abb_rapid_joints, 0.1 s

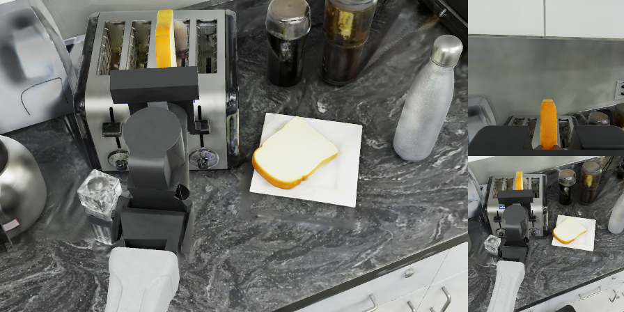R joints -35 68 61 13 -9 2, 355 -215 318, 89 -43 11, -44 -90 -1, 9. Camera -192 -15 905, 53 -29 -79, -50 -87 -1
MoveAbsJ [-35.3,67.8,61.0,13.1,-9.4,1.7], vmax, fine, tool0;
g_MoveTo 9.3;

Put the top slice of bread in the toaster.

MoveAbsJ [-35.2,69.2,61.5,13.8,-9.4,1.6], vmax, fine, tool0;
g_MoveTo 8.3;
